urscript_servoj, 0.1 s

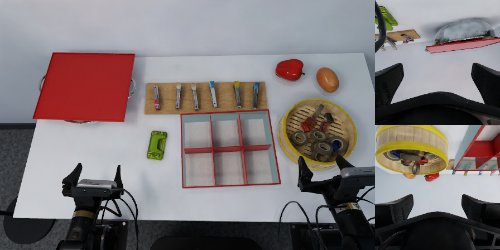R joints 3 14 -9 4 23 -3, 190 -282 179, 91 6 -41, -6 100 2, 89. L joints -1 -1 1 3 25 2, 173 299 145, 93 3 -37, 2 99 12, 100. Camera 10 15 854, 38 6 -92, 2 -100 -5
servoj([0.0459, 0.2489, -0.1532, 0.0712, 0.4050, -0.0539]) # right
rq_move(27) # right
servoj([-0.0258, -0.0172, 0.0126, 0.0588, 0.4423, 0.0311]) # left
rq_move(0) # left

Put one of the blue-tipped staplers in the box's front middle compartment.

servoj([0.1395, 0.7830, -0.6109, 0.0084, 0.5960, 0.1234]) # right
rq_move(71) # right
